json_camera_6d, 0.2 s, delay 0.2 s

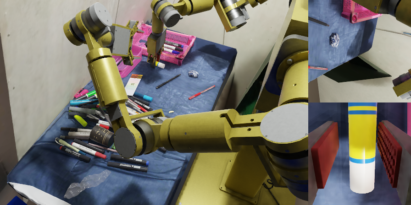R 5 -191 1313, -4 49 87, 50 -75 44, 32. L -52 -208 998, 41 -10 91, 14 -97 -18, 82. Camera 865, 0 -67 -74
{"right": {"position": [0.005, -0.191, 1.313], "rotation": [-0.866, -0.452, 0.214, 0.499, -0.748, 0.438], "gripper": 0.032}, "left": {"position": [-0.052, -0.208, 0.998], "rotation": [-0.901, -0.203, 0.384, 0.144, -0.974, -0.176], "gripper": 0.082}}

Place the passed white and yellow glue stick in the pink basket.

{"right": {"position": [0.006, -0.191, 1.315], "rotation": [-0.866, -0.452, 0.214, 0.499, -0.749, 0.436], "gripper": 0.016}, "left": {"position": [-0.052, -0.208, 0.998], "rotation": [-0.901, -0.203, 0.384, 0.144, -0.974, -0.176], "gripper": 0.083}}
